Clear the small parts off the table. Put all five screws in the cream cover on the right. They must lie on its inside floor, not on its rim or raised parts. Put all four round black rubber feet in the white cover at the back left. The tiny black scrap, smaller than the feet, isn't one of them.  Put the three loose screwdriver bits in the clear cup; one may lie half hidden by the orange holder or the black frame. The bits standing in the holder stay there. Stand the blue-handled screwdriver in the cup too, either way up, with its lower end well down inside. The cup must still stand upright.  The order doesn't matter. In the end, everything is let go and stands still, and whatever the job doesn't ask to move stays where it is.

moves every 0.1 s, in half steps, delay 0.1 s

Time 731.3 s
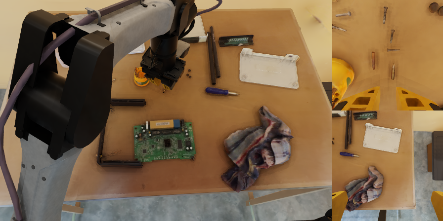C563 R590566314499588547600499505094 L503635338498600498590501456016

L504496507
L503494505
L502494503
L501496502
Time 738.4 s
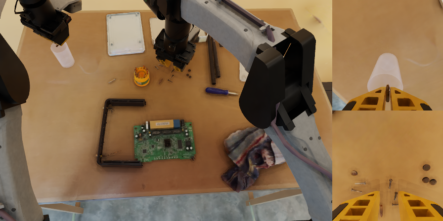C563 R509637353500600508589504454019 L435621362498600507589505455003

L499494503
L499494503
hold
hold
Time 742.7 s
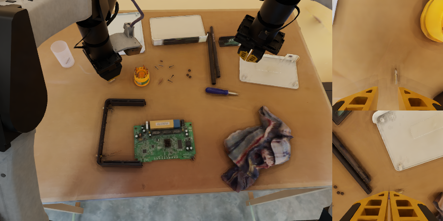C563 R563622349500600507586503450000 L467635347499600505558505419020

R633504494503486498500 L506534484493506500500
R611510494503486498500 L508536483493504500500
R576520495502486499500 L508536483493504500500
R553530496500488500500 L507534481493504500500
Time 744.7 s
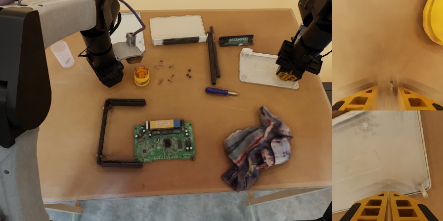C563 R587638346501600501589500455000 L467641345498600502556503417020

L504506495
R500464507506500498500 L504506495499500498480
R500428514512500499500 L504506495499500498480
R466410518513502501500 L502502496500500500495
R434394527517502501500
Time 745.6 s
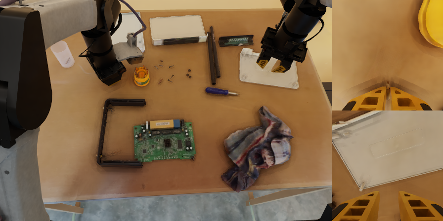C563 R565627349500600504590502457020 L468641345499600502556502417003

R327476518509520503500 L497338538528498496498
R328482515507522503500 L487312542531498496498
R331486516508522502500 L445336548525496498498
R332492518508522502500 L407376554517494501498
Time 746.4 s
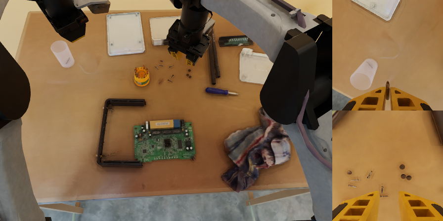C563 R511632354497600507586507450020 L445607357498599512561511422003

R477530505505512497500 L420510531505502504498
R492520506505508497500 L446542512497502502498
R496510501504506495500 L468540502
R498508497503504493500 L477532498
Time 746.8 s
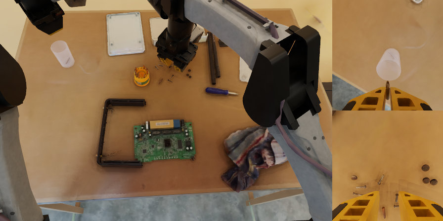C563 R509638354497600507585506447020 L436612361497599512560511421003

R499502498503504493500 L481540496494498499498
R498502497503504493500 L482552495492498498498
R498502497504504495500 L482538495493496500498
R496496498504502495500 L484522494494496499498
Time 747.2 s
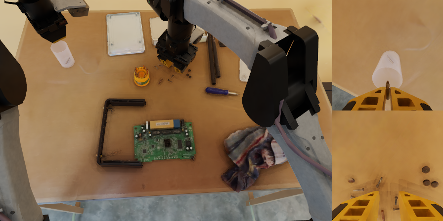C563 R509639354498600507584505446020 L436619361498600508560508420003

R496496498 L483504497
R494492499 L484498498
R497492502 L484498498
R498492504 L484498498
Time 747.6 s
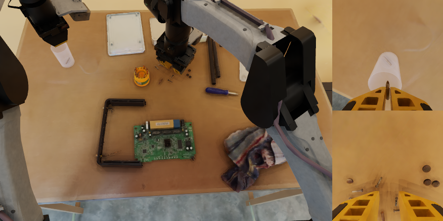C563 R509639353500600508584504446020 L435620360498600507560507420003

R498492504 L486498500
R498492504 L492498498
hold
hold
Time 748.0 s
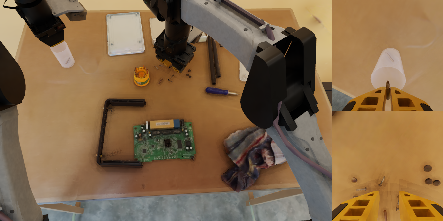C563 R509638354500600510584505446020 L434620360498600507561507421003

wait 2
R499504506502504499500
R498504511505508497500
R495508515507512496500
R495508515506514494500
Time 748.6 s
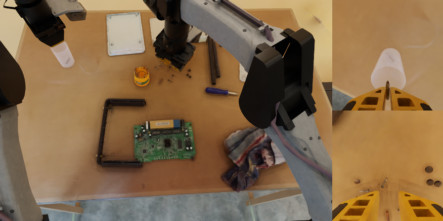C563 R508638356501599511582506444020 L434620360498600507561507421003

R497508509504510495500
R500510507503508498500
R502510503
R503512501
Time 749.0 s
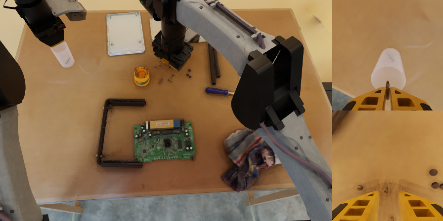C563 R508639357503599512580505440020 L434620360498600507561507421003

R502516499
R503516498
R503514498
R503510498
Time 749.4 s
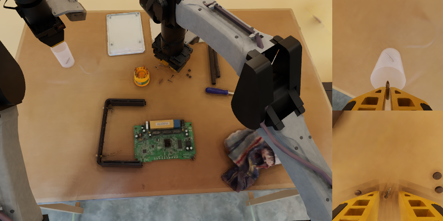C563 R508641357503599512580505440020 L434620360498600507561507421003

R502504499
R502504499
R502504499
R502504499
R502504499
R503504498
R503504498
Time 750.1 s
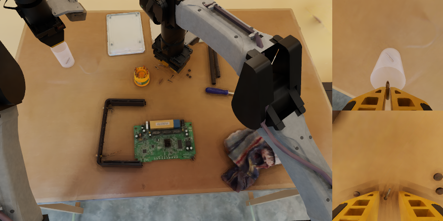C563 R508641357503599512580505440020 L434620360498600507561507421003

R503506498
R502504499
R502504499
R502506499500500500480 L501498502500500500521
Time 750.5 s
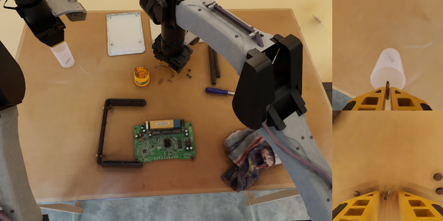C563 R508641357503599513580505440020 L434620360498600507561507421003

R502506499502500499480 L501498502500500500521
R502506496499500498495 L499498503501500502513
R502506496
R502504496
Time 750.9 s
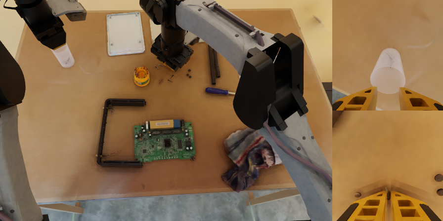C563 R508641357503599513580506440003 L434620360498600507561507421022

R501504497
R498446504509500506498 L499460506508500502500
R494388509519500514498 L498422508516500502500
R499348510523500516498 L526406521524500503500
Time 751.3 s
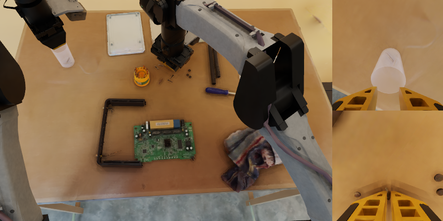C563 R509641356504599513580505440003 L434618360498600508561507421022

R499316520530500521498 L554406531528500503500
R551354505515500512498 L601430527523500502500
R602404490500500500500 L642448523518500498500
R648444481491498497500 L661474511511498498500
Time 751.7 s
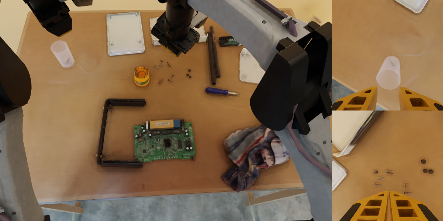C563 R512621356499598520579513440000 L447610364498599516559514420022

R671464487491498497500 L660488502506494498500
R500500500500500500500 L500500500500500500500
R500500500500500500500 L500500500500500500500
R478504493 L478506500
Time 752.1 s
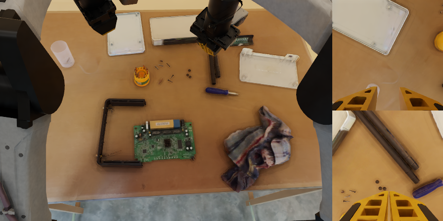C563 R527621355504599515578506438000 L462609364501598518557514419022

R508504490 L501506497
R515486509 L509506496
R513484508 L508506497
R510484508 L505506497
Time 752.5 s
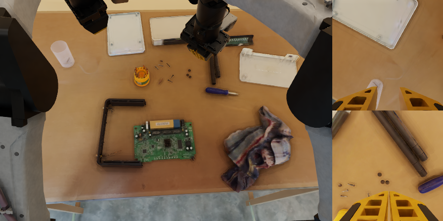C563 R527624353505599512578503438000 L461609364501598518558514420022

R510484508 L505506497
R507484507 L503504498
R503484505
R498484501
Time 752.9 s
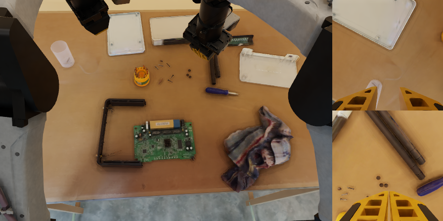C563 R528624354506599512577503437000 L462609364501598517557514419022

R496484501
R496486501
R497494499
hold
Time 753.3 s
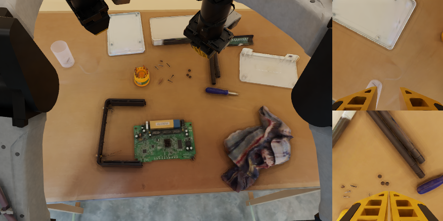C563 R528622354504599513577505437000 L462609364500598517557514419022

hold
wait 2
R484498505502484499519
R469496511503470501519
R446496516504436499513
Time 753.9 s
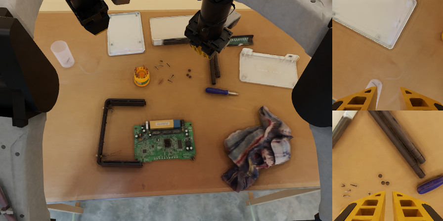C563 R527621355503599515580507441018 L462609364500599517557514419022

R431504515502410496500
R422522506501384490500
R418536499501368487500
R421542500506358487500
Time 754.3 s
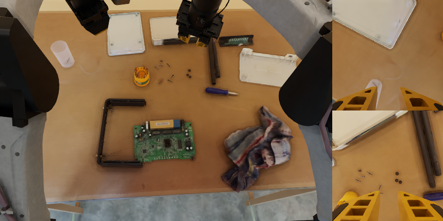C563 R518617358494598520598509485019 L462609364500598517557514419022

R425546502510356486500
R438568498512358485500
R449586495512362485500
R470606487505396485500
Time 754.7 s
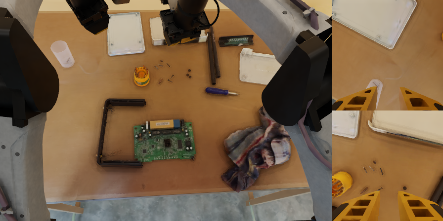C563 R510622360485596523586502551019 L462609364500598518557515419022

R480608480498428487500
R484594479493458490500
R488574482493476493500
R486558486492486496500
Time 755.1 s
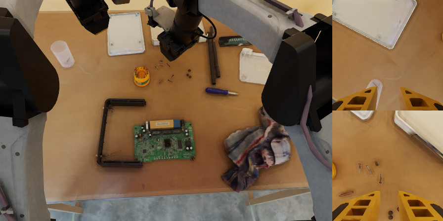C563 R510632360483596521569496572019 L462609364500598517557514419022

R490554481489490495500
R488548482491492497500
R488548482489494498500
R488548482489496498500
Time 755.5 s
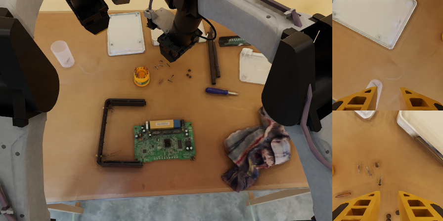C563 R510633359483596520567496574019 L462609364500598517557514419022

R487546484491496497500
R490542485491496497500
R492526491494498499500
R495508496
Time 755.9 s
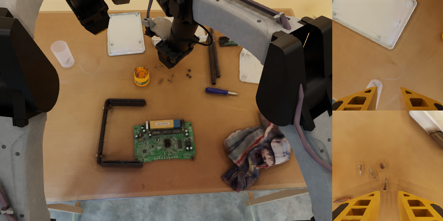C563 R509639357484598515566499575019 L462609364500598517557514419022

R498496501
R499494503
R499496503
R499496503
R501496502
R499496503
R501496502
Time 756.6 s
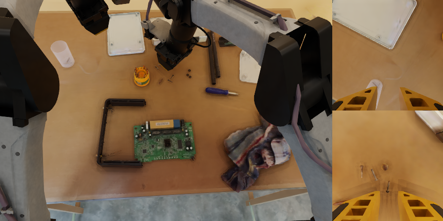C563 R508639357484598515566499575019 L462609364500598517557514419022

R500496500
R500496500
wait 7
R501500497
R499502496
R499504496
R497500499
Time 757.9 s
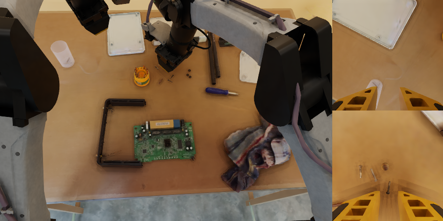C563 R509641357485598515566499575019 L462609364500598517557514419022

R497500499
R497500499
R499500498
R499504498
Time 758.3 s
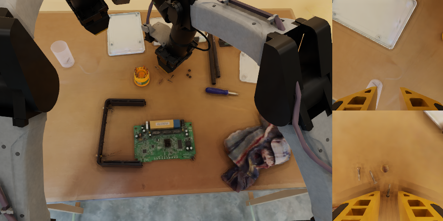C563 R508642357484597516566499575019 L462609364500598517557514419022

R498504497
R499504496
R499502496
R499502496
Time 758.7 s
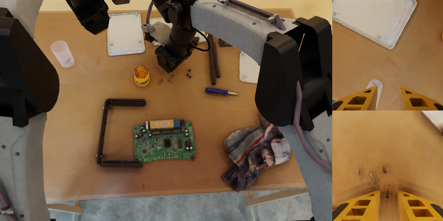C563 R508642357484597516566499575019 L462609364500598517557514419022

R499504496
R499504496
R499504496
R499502496
R499504496
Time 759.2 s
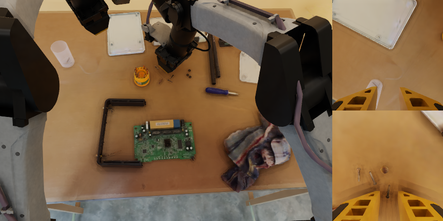C563 R508642357484597516566499575019 L462609364500598517557514419022

R501502497
R501502497
R501502497
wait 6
R499502498499500498481 L500500500500500500506
R500504500499500498481 L500500500500500500506
R502502503
R504502507
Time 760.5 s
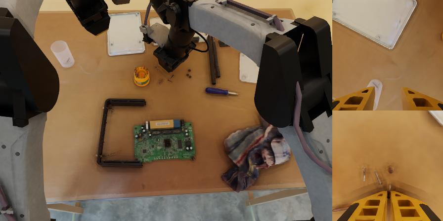C563 R507642356484597516565499576003 L462609364500598517557514419028

R504502507
R504502507
R504502507
R504502507
R493428519513502508498
R482354531523500516498
R492332527523502516498
R504328521522502515498
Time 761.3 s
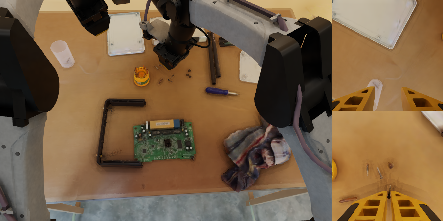C563 R507633357482597518565498576003 L462609364500598517557514419028

R561378498511506505498
R611424487502510499498
R655452484497514495498 L521486496504500499500
R667462488499514496498 L542472491509500499500
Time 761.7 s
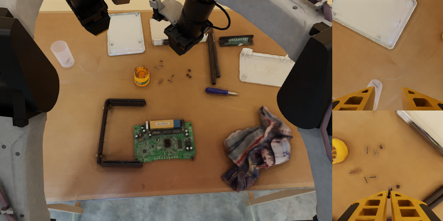C563 R521621354486598516571499571003 L462609364500598517557514419028

R666468486501514494498 L588496495506498498500
R662468484501512494498 L622518496506496498500
R662474484500512493498 L646522492505492497500
R663482486501512490498 L654534482497488495500
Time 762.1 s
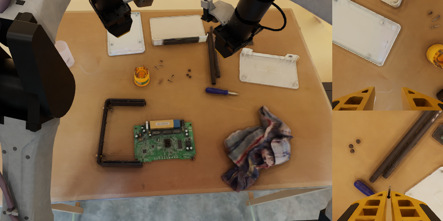C563 R549620351491599512579500561003 L482610363502598522554517417028

R664492483501510490498 L633542448487484499500
R662498480501508487498 L610538420483482499500
R640504484504504488498 L562570416472482509500
R620508490505500489498 L526596427467484512500
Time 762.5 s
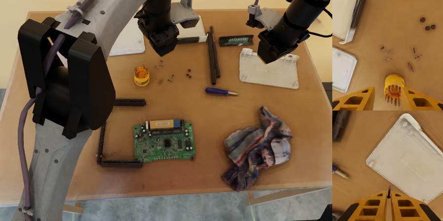C563 R576624348497600507585499552003 L505621352500600509555508417028

R585522492504496492498 L499594458476486511500
R562532493503494493498 L480604473479488512500
R538538492499492496498 L481582486487492509500
R524542493498492497498 L485554491492494506500
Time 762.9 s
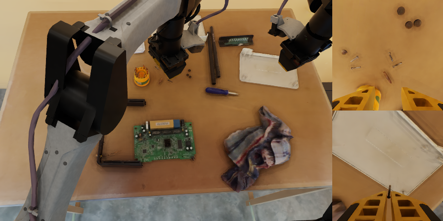C563 R587629347499600507586497551003 L505634346495600499557502418028

R515552490493494497498 L486528497497494502500
R512562482489494498498 L486520497497494502500
R511548483492496498498 L488516496497494502500
R511526488496496498498 L488514496497494502500
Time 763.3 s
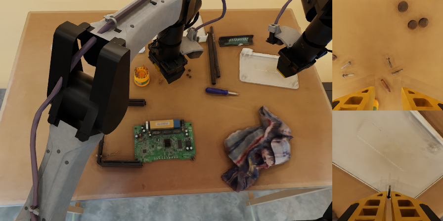C563 R588636346499600503585499552003 L505636346495600499558502418028

R511510495 L488514496497496502500
R511508498 L488514496
R511508498 L489512498
R511508498 L490506499
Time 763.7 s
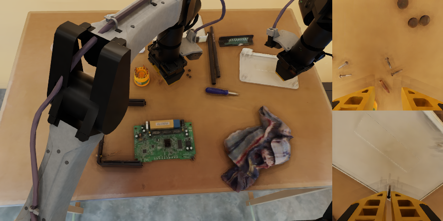C563 R588637346499600503585499553003 L505637346494600497558501419028

R508506494 L491502501
R505502497 L494500502
hold
hold
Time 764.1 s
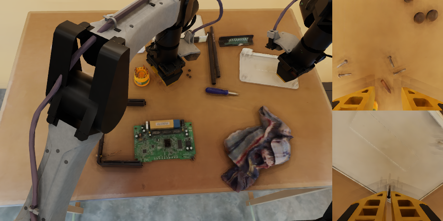C563 R589638345500600503584499554003 L504638346494600497559501419028

hold
L497500502
L491502504
L492504503
L494502502
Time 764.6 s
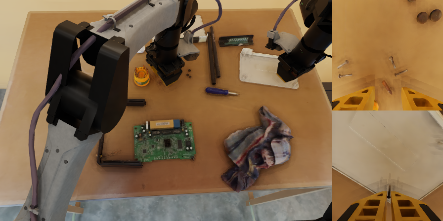C563 R589638345500600503584498554003 L503639346494600497560501420028

L498502501
L501504502
L500506500
L500508500
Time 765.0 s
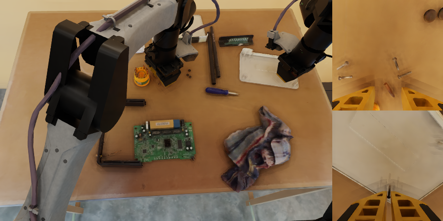C563 R589638345500600503584498554002 L503640346494600497560501420028

L499508498
L500506500
hold
hold
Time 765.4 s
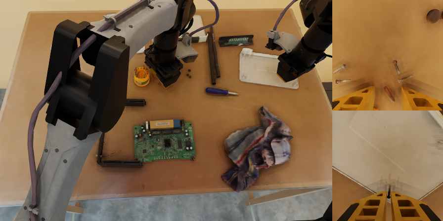C563 R589638345500600503584498554002 L503641346494600497560501420028

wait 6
R500500500500500500519 L500504500500502500472
R500500500500500500519 L500504500500502500472
R500500500500500500513 L499504498500502500492
L499504498
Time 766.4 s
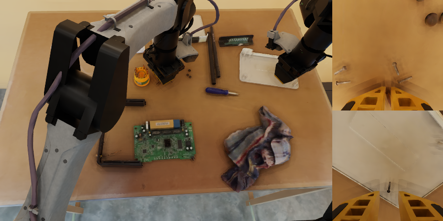C563 R589638345500600503584498554020 L503641346495600497560501420004

L498504497
L498504497
R500464507504500499500 L510436515513502494496
R499428513510502501500 L524370532529502486496
